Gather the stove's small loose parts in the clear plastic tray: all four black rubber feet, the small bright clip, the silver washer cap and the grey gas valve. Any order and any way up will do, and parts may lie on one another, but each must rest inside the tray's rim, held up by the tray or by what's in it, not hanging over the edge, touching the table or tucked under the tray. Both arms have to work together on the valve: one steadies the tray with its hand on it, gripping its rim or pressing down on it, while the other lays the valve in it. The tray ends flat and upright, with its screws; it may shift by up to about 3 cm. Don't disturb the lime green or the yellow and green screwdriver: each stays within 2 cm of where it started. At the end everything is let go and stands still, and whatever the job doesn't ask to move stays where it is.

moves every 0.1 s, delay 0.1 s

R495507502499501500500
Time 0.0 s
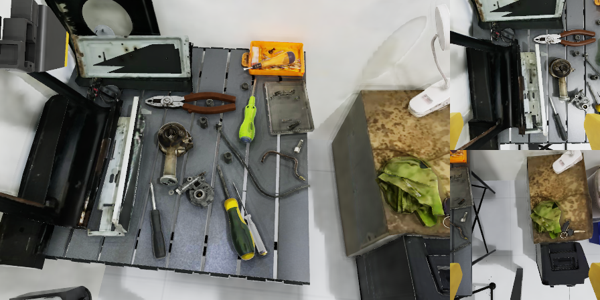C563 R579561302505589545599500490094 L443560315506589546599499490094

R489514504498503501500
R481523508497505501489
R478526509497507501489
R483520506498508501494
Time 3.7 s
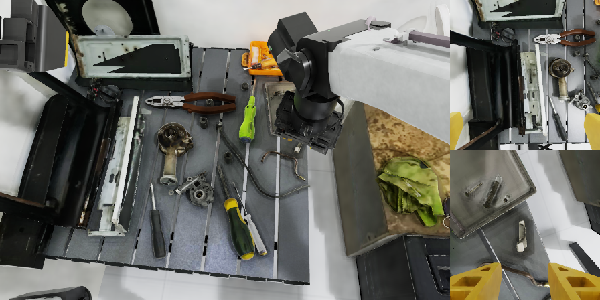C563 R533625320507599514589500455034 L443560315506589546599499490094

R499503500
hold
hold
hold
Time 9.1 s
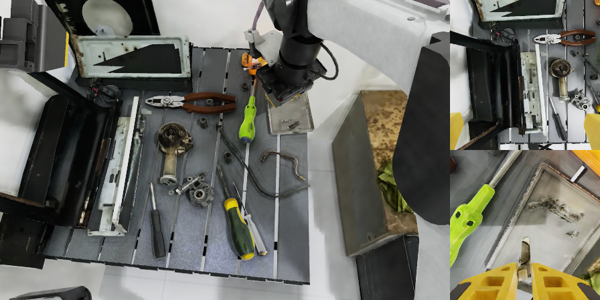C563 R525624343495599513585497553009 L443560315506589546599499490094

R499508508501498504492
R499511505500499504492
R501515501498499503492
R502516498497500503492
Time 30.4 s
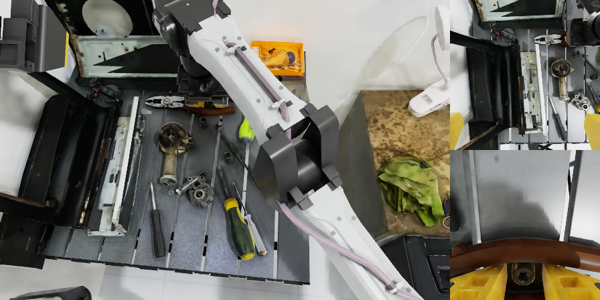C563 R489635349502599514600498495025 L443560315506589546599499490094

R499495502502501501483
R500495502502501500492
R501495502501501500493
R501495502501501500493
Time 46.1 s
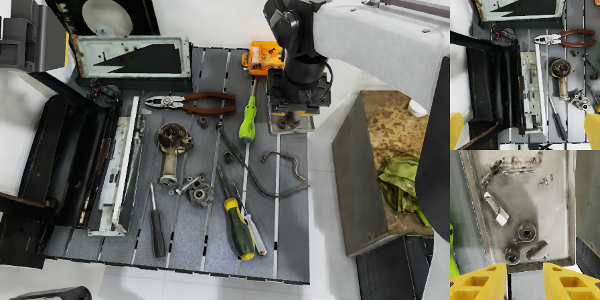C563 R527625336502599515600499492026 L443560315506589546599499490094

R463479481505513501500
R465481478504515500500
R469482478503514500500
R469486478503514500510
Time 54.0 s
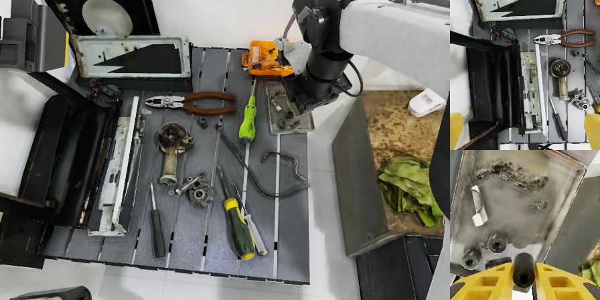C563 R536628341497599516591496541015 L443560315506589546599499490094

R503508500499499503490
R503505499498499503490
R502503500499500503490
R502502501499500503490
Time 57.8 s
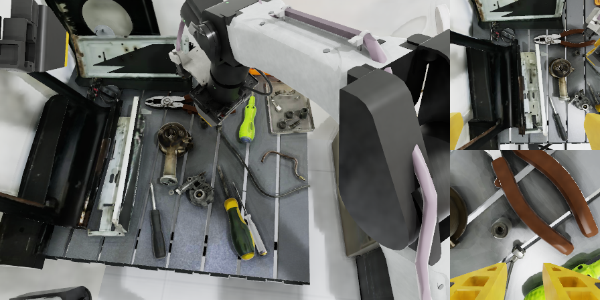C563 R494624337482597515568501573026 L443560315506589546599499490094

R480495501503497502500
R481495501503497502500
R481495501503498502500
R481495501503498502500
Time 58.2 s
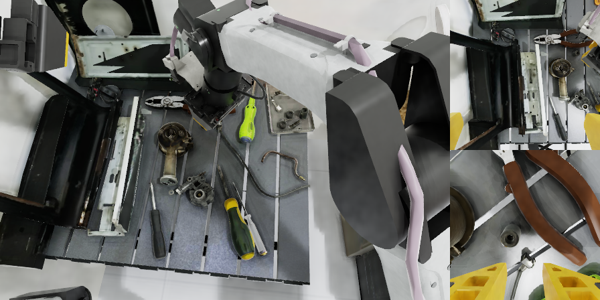C563 R491626336482597515567501575026 L443560315506589546599499490094

R483494501503498502500
R485492502503498502500
R487490503503499502500
R488490503503499502500
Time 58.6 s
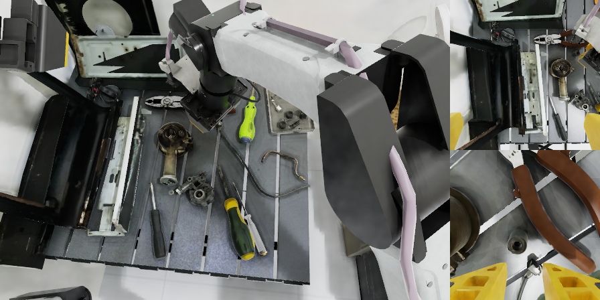C563 R490627336482597515566501575026 L443560315506589546599499490094

R488490503503499502500
R488490503502499502500
R490492502
R495496500
R499500498
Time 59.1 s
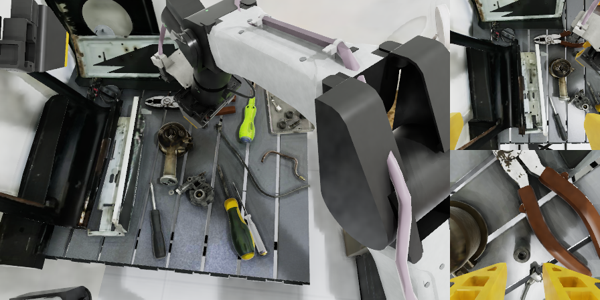C563 R487625337480596517565500576026 L443560315506589546599499490094

R501501498
hold
hold
hold
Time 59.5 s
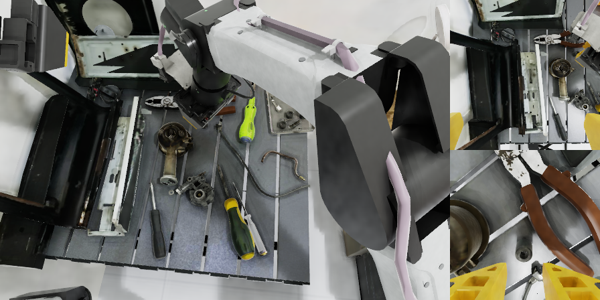C563 R487625337480597517565500576026 L443560315506589546599499490094

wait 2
R499505500
R498510499
R498513499
R499512498
R501514496
R502516495
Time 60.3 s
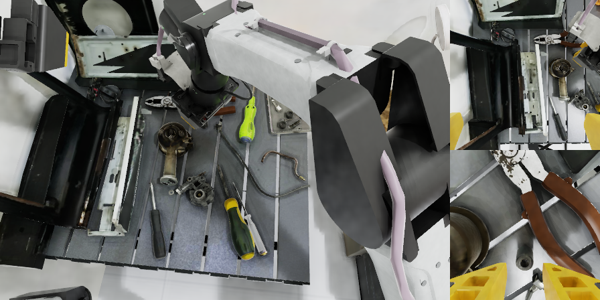C563 R485626337479596518565500576026 L443560315506589546599499490094

R503518494
R503519494
R503519494
R503515494
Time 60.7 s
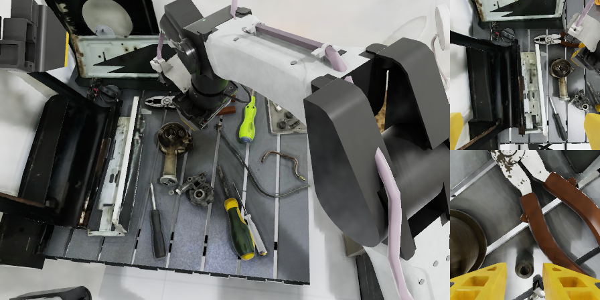C563 R485628338479596518565500576026 L443560315506589546599499490094

R504513494
R503510494
R504510494
R504510494
R504510494
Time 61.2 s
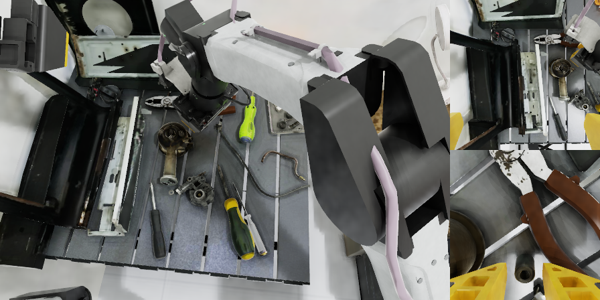C563 R485630337479596518565500576026 L443560315506589546599499490094

R503506496
R501502498
hold
hold
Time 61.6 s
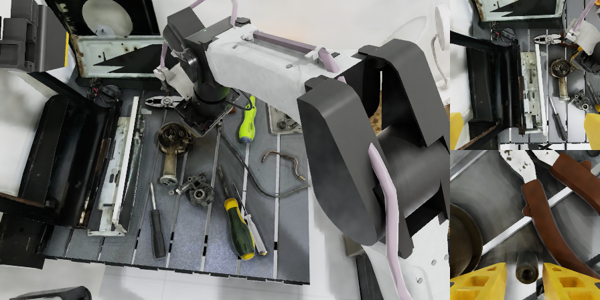C563 R486632336480597516565501576026 L443560315506589546599499490094

hold
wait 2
R500499501501500500483
R500499501501500500483
R500499500501500500492
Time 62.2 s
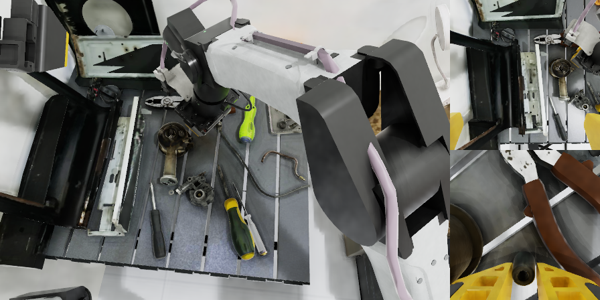C563 R486632336480597516565501576016 L443560315506589546599499490094

R500498500501500500493
R500498500501500500494
R500498500501500500494
R499491503502500500490
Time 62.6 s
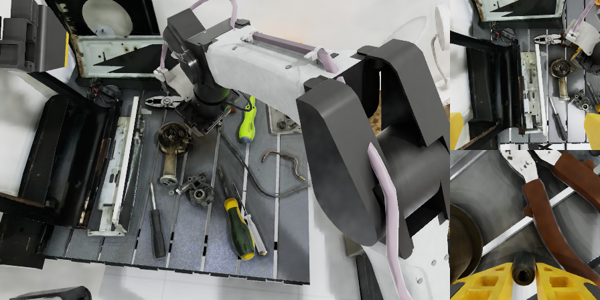C563 R486633336480597516565501576015 L443560315506589546599499490094

R497485505503500501490
R497475504503500502490
R498464503503500502490
R504450504504502502490
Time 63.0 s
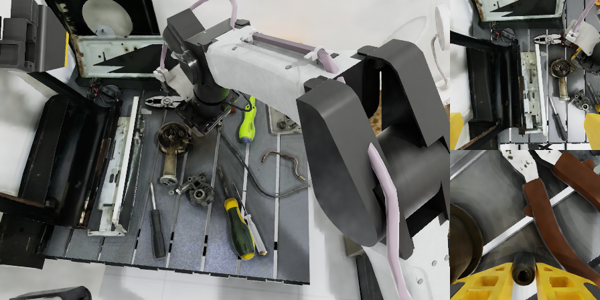C563 R486632335481597515565501576015 L443560315506589546599499490094

R508437509506504503490
R520444513507510504490
R532458516507516504490
R538475513504517502490
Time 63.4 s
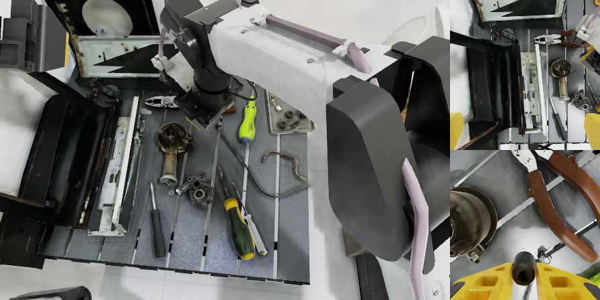C563 R488623333481597515566501575015 L443560315506589546599499490094

R547488512501519500490
R548493512501520500490
R545490511502519500490
R546486513503520501490
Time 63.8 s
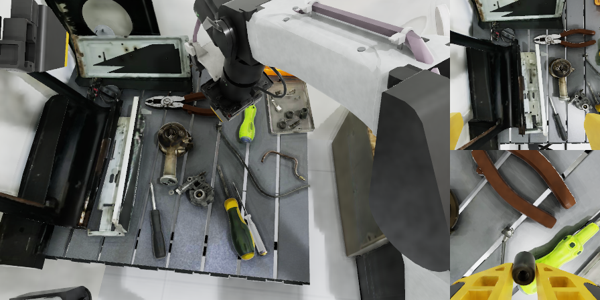C563 R502620336484597519579501561015 L443560315506589546599499490094

R547485513504520501490
R545486512504519501490
R543496511503518501490
R537504510503516501490
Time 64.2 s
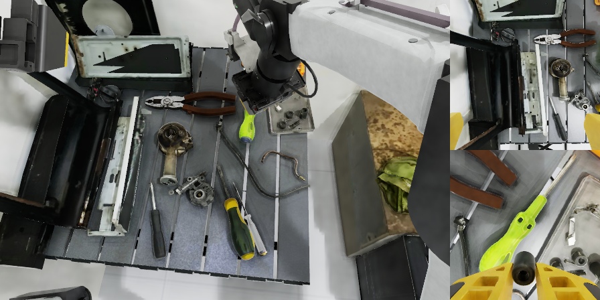C563 R515619338488597523589500545015 L443560315506589546599499490094

R530506507502513500490
R520508504501508500490
R512507505502505500490
R509507505501503500490
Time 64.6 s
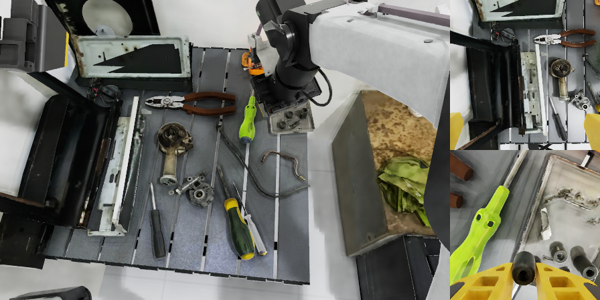C563 R521624339490596525593500536015 L443560315506589546599499490094

R509508504500503499490
R509508504500503499490
R510511503500503499490
R510512503499503499490
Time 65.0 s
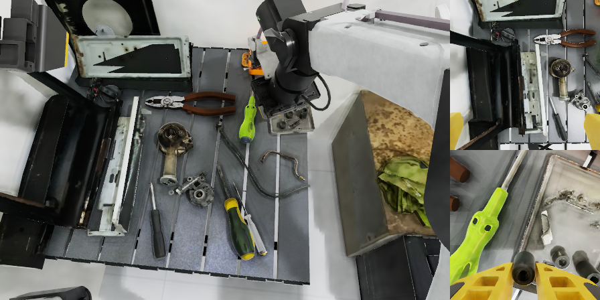C563 R521626339490596526593500536015 L443560315506589546599499490094

R510513503498503499490
R510513503499503499490
R510514503498503499490
R510511502498503499490
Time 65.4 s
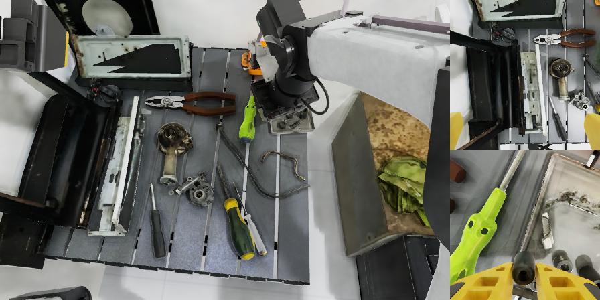C563 R521628340490596527593500536015 L443560315506589546599499490094

R510508503498503499490
R510507503498503499490
R510507503498503499490
R510507503498503499490
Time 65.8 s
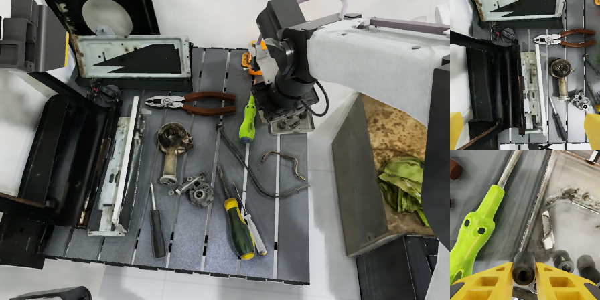C563 R522629339490596526594500535015 L443560315506589546599499490094

R507504503
R504501502
R501498502
R500498502
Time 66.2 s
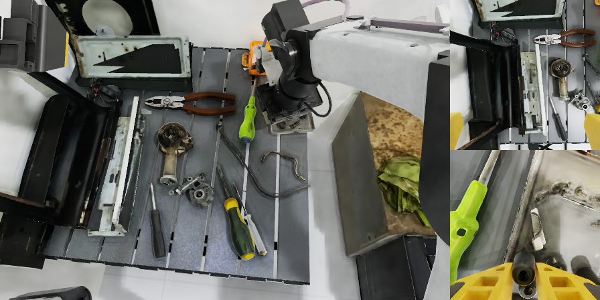C563 R524631340491597525594500533015 L443560315506589546599499490094

R500497502
R500497503
R499497503
R499498503
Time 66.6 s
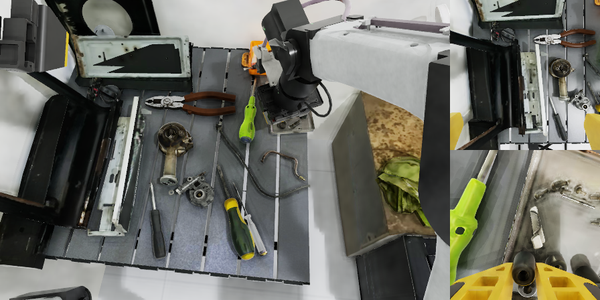C563 R524631340491597524594500533015 L443560315506589546599499490094

R499499502
hold
hold
hold
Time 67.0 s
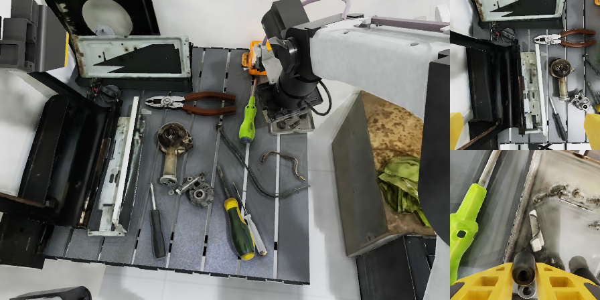C563 R524631340491597525594500533015 L443560315506589546599499490094

hold
R500499500501500500514
R500499500501500500511
R499493503502500500508
R498487505503499501500
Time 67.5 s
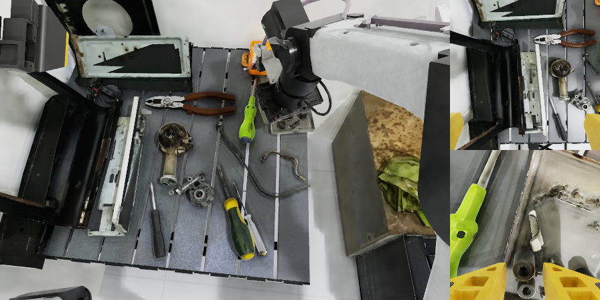C563 R524631340492597525594500533026 L443560315506589546599499490094

R498477505503499501500
R499468503
R490460493502497500500
R481453484502494500500
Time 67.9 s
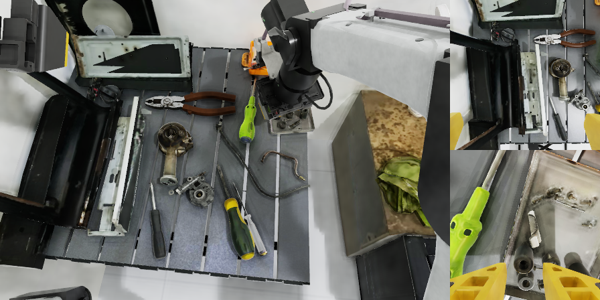C563 R524627340492597523594500533026 L443560315506589546599499490094

R473460476502491500500
R464471472502489501500
R464484468500489500500
R468491464498489499500
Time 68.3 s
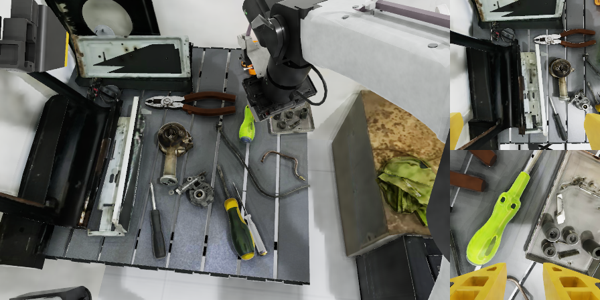C563 R517619333492597521591499541026 L443560315506589546599499490094

R470493461497489498500
R472493461497490498500
R471493461498490498538
R471494460497490498538
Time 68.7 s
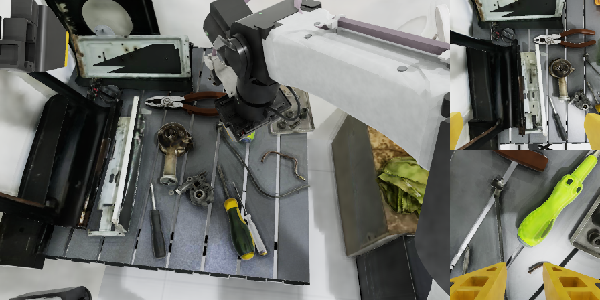C563 R506619324492598516586499551036 L443560315506589546599499490094

R473494460497490498519
R472495462497490498500
R473496466498491499500
R475497470498492499500
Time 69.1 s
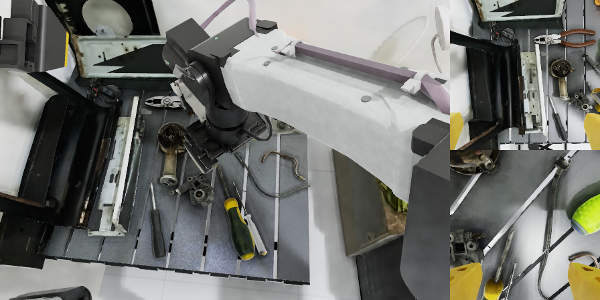C563 R497619312494599511580499560063 L443560315506589546599499490094

R479497477498493500500
R484499480499495500500
R486501483499496500500
R488504483498497499500
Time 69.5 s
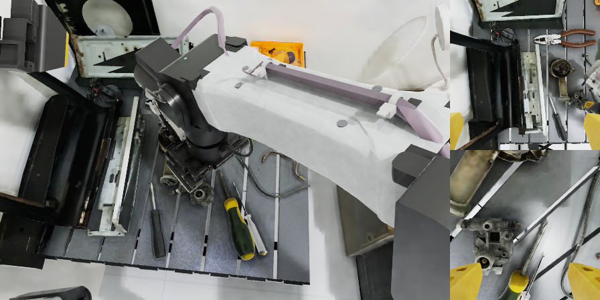C563 R491619306494599509576499565063 L443560315506589546599499490094

R490505485498497499500
R491506486498498499500
R492505486498498499500
R492505486498498499500
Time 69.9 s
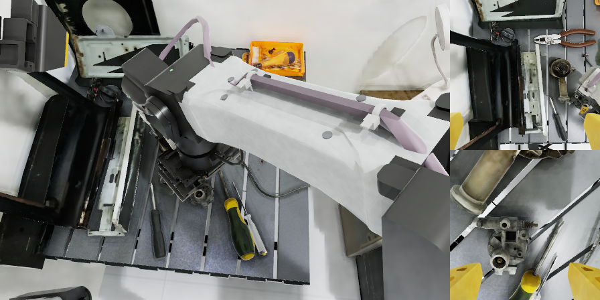C563 R488620303494600508575499567063 L443560315506589546599499490094

R493505486498497499500
R494506487498497499500
R496505489
R497504491
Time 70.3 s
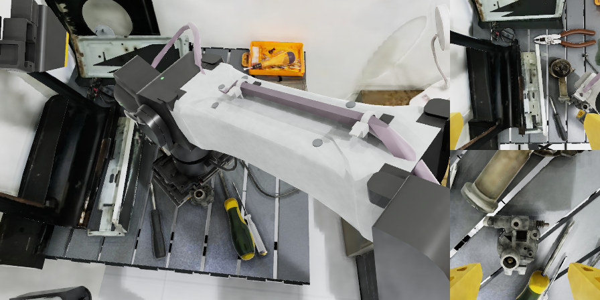C563 R487620301494600507574499567063 L443560315506589546599499490094

R498504492
R498504492
R498504492
R499504492
R500504494
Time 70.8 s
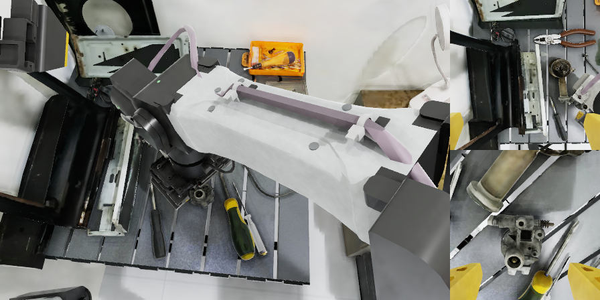C563 R486621300495600507573499568063 L443560315506589546599499490094

R501504496
R502503497
R502503497
R501502498
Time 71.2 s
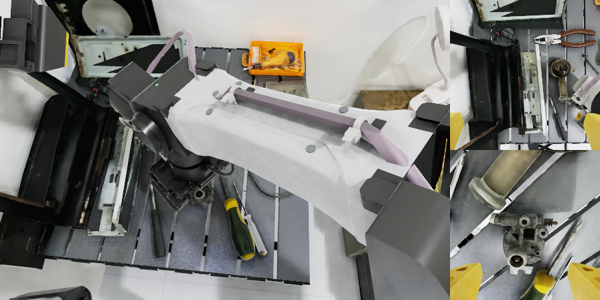C563 R486621299495600507573499569063 L443560315506589546599499490094

hold
hold
hold
R499507499500500500495
R498514498500500500495
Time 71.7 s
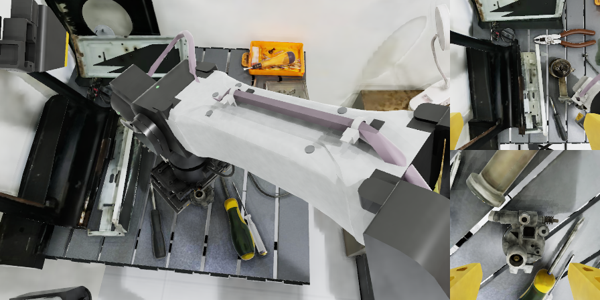C563 R486622299496600506573499569063 L443560315506589546599499490094

R499513498
R500514498
R500513500
R500513500
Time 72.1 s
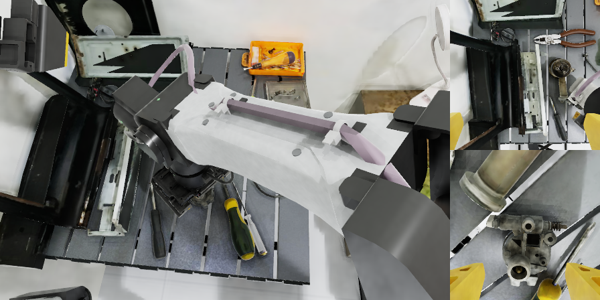C563 R486626299495600506573499569060 L443560315506589546599499490094

R501509500
R500508500
R499508501
R500509500
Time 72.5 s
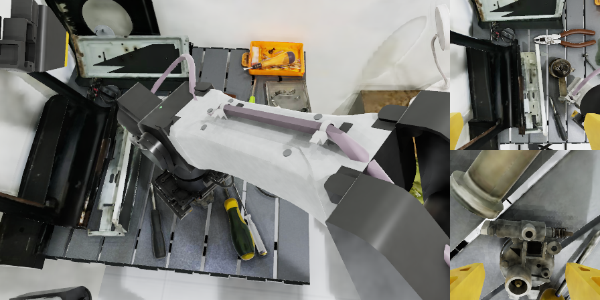C563 R486629299495600506573499569060 L443560315506589546599499490094

R501510500
R501509500
R500506500
R500504500
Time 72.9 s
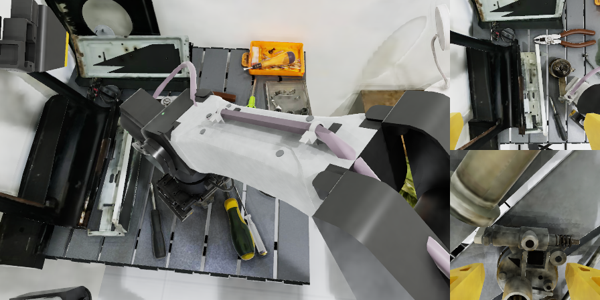C563 R486632298496600506573499569059 L443560315506589546599499490094

hold
hold
hold
R500501501500500500471
R500501500500500500471
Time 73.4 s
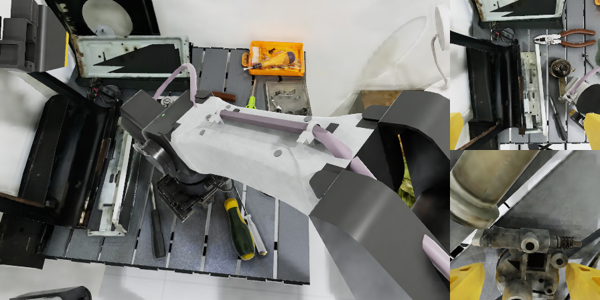C563 R486633298496600506573499569053 L443560315506589546599499490094

R500501500500500500485
R500500500500500500485
R500500500500500500485
R498495503501500501490 L503501504500494495484
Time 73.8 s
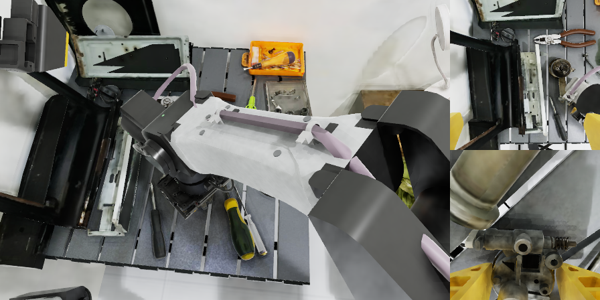C563 R486633298496600506573499569046 L443560315506589546599499490094

R496490505502500503490 L505503508500488490484
R496480504502500503490 L507504511500482485475
R496470504502500502490 L510507511499480482482
R497455506503500503490 L511510510498480481475
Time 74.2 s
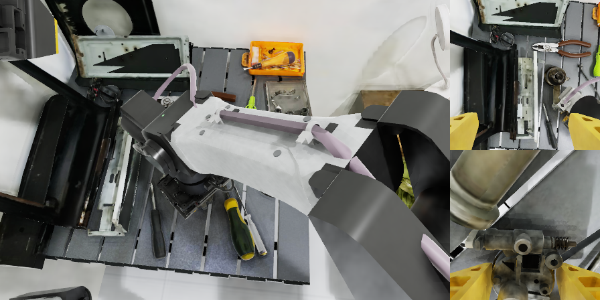C563 R486632298497600505573499569046 L443560317507587549600491501066

R494442511505500505490 L512510510498480482483
R491442514506500507490 L511508507498484485492
R499446525507507508490 L512508506498484484483
R510453533507514507490 L512508507498483483483
